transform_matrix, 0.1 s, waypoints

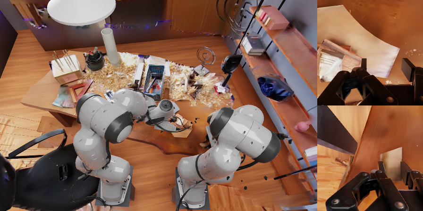R 227 -347 33, -9 38 -92, 99 16 -3, 32. L 375 -67 85, 22 -6 -97, 15 99 -3, 63. Camera -171 -5 1188, 52 0 -86, 4 -100 3
right matrix: -0.133 0.987 -0.088 0.227 0.912 0.157 0.380 -0.347 0.389 -0.030 -0.921 0.033; gripper: 0.032
left matrix: -0.964 0.147 0.223 0.375 0.137 0.989 -0.060 -0.067 -0.229 -0.027 -0.973 0.085; gripper: 0.063

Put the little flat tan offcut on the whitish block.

right matrix: -0.195 0.978 -0.077 0.252 0.898 0.209 0.386 -0.326 0.394 0.007 -0.919 0.090; gripper: 0.000
left matrix: -0.988 -0.036 0.149 0.355 -0.036 0.999 -0.001 0.036 -0.149 -0.006 -0.989 0.086; gripper: 0.061
